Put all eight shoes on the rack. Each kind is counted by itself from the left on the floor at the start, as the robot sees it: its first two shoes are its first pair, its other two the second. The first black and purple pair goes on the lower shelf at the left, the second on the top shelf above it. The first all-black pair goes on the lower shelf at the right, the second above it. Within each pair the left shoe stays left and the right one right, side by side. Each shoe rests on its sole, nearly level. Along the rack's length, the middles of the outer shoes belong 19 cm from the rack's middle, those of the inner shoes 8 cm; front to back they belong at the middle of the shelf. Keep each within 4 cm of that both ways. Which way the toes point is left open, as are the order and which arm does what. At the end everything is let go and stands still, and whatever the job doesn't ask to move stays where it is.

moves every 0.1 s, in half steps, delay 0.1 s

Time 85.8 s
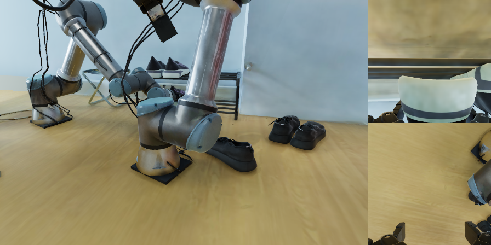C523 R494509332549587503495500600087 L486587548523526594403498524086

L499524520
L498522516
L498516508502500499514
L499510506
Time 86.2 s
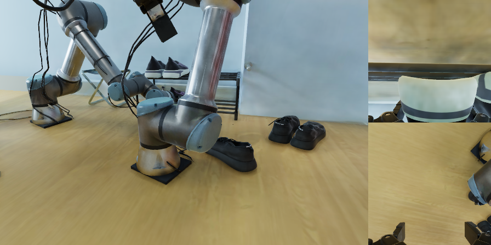C523 R494509332549587503495500600087 L486590551525526593403500526086

L498506504
L498506504
L497504502
hold
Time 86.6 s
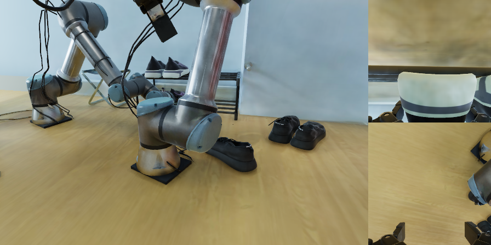C523 R494509332549587503495500600087 L486591551525525594403500526088

hold
hold
hold
hold
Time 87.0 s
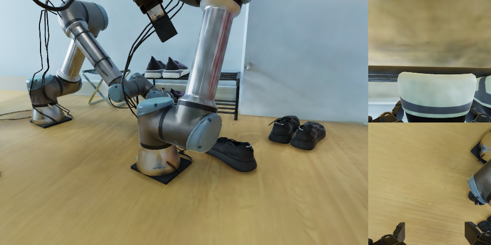C523 R494509332549587503495500600087 L486591551525525594403500525087

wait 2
L497496492
L496492486
L495488477
L494484473
L496480472
L497480473
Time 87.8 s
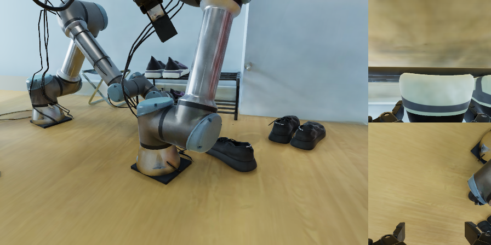C523 R494509332549587503495500600087 L485591550524525594403499525088

L496482476
L494480473497502499500
L492476469496500500500
L488470470491498504500
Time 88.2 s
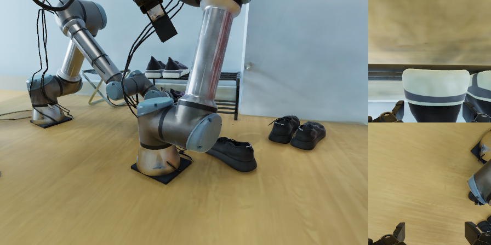C523 R494509332549587503495500600087 L485589547524525594403499525087

L483466470484496508500
L486472475485496507500
L491478482489496505500
L495484489492498503500
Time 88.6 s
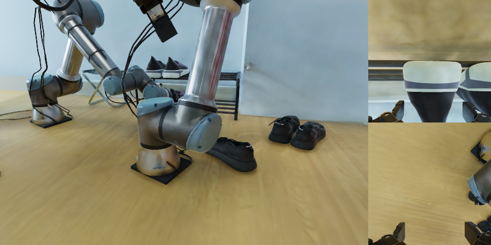C523 R494509332549587503495500600087 L483586544522530593403498524087

L498490494
L500492496
L502494496
L502494496
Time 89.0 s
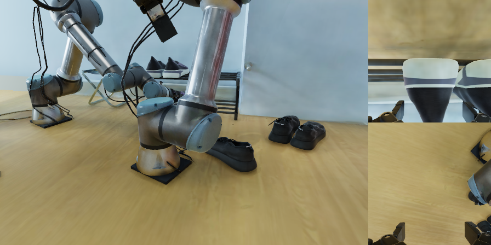C523 R494509332549587503495500600087 L482585543521533592403498523087

L502496496
hold
hold
hold
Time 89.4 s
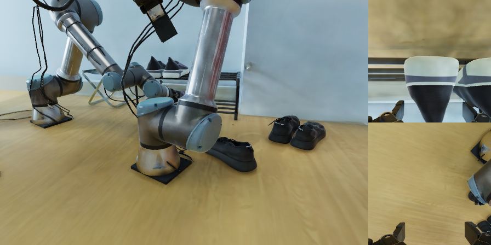C523 R494509332549587503495500600087 L482584543521533592403498523087

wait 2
L507502488497500499500
L528504448489500502500
L557508389477502505500
L586512320463504510500
L606512255451508513500
L586510291460506512500
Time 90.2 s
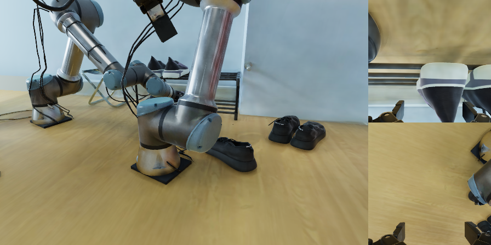C523 R494509332549587503495500600087 L488585531521541589403499524087

L587506255452510514500
L582502233449514517500
L562500283458514513500
L555496269457516514500
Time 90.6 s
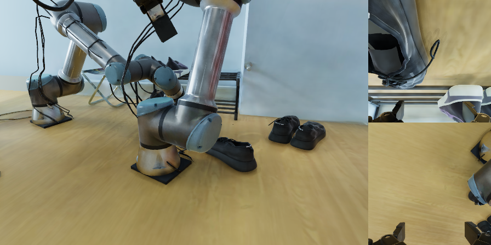C523 R494509332549587503495500600087 L500585502522558578404499528087

L544494285460518512500
L533494316466516510500
L522496369477512508500
L512498419486508504500
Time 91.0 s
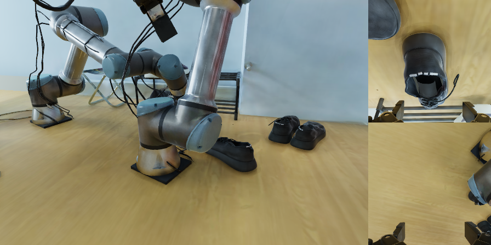C523 R494509332549587503495500600087 L506584477524572566406500534087

L505502456492504503500
L501504480
L501504490
L500506496
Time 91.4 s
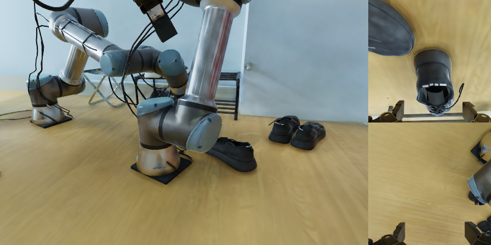C523 R494509332549587503495500600087 L507583470525575562407500537087

L501504497
L500504500
hold
hold
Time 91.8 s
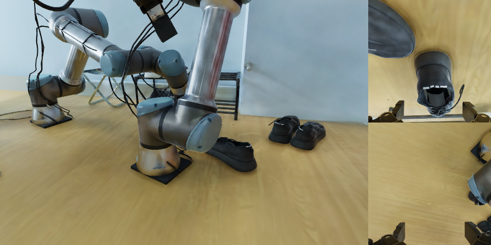C523 R494509332549587503495500600087 L507584469524575561407500537087

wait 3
L500506512497500502500
L502512522491500504500
L505516533487500506500
L503514531487500506500
L505514533484502505500
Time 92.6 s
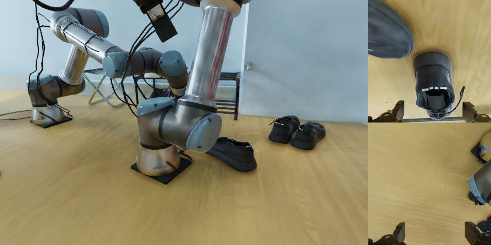C523 R494509332549587503495500600087 L507586472523578559407500537087

L505518533484502505500
L506522534484502505500
L505528533486502504500
L505532530487500506500
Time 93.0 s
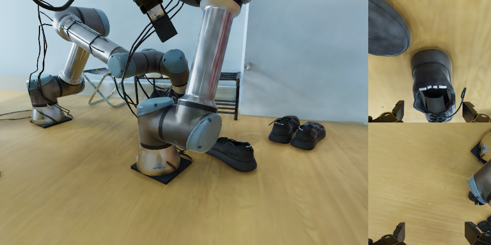C523 R494509332549587503495500600087 L508588475522581554407500537087

L504536524491500504500
L502540518494500502500
L501544513
L500548512
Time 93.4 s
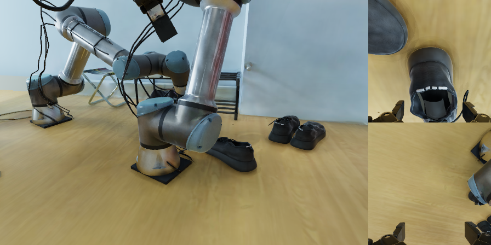C523 R494509332549587503495500600087 L508592478520584551407500537087

L490544511
L482540512500502500500
L470528512500508500500
L464518511501512502500
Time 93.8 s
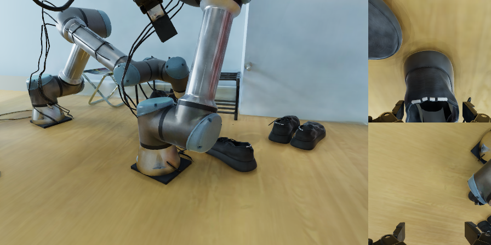C523 R494509332549587503495500600087 L508598479521584550407500538088

L468506509500512500500
L468502509500514500500
L470498510500514500500
L470496510500514500500
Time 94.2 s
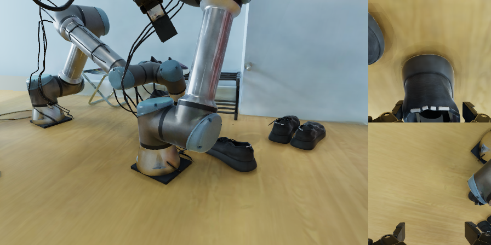C523 R494509332549587503495500600087 L504600481523584549409500542088

L470496510500514500500
L472496509500514500500
L475496509500514500500
L477496508500512500500
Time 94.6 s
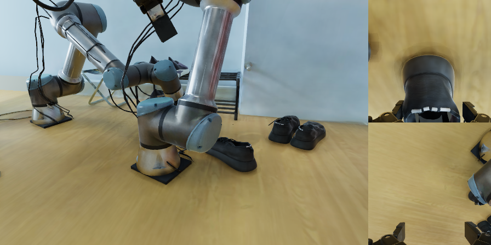C523 R494509332549587503495500600087 L500600482525584548412500547087

L479496509500512500500
L481496508500512500500
L484496508500512500500
L485496507500512500500
